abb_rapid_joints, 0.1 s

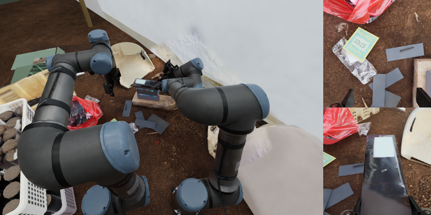R joints -86 -114 -100 -35 135 -61, 653 -83 194, 21 73 -66, 96 -27 0, 66. L joints -79 -92 -92 -87 90 -64, 521 152 292, -1 0 -100, 96 -27 -1, 87. Camera -106 -62 919, 62 -4 -79, -7 -100 0
T_ROB_R: MoveAbsJ [-85.8,-114.0,-100.0,-34.6,135.0,-61.4], vmax, fine, tool0;
T_ROB_R: g_MoveTo 65.6;
T_ROB_L: MoveAbsJ [-79.4,-92.1,-91.5,-86.7,89.8,-64.1], vmax, fine, tool0;
T_ROB_L: g_MoveTo 87.4;

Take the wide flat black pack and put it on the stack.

T_ROB_R: MoveAbsJ [-85.8,-115.4,-101.2,-32.1,135.0,-61.4], vmax, fine, tool0;
T_ROB_R: g_MoveTo 25.2;
T_ROB_L: g_MoveTo 87.2;
